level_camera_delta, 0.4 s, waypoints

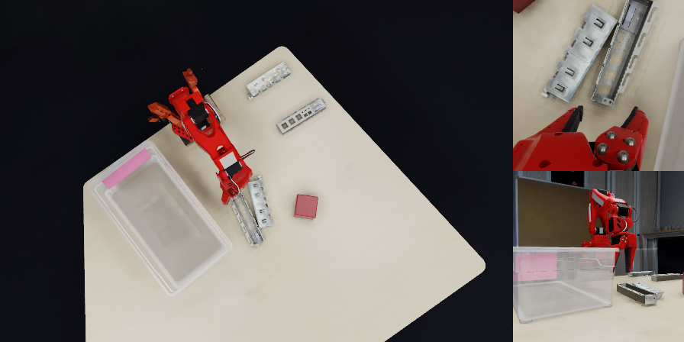R -45 1379 204, 8 99 -11, -70 -2 -72, 47. Camera 1436, 0 98 18, 100 0 0

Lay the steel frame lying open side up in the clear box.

R503506489514540506499
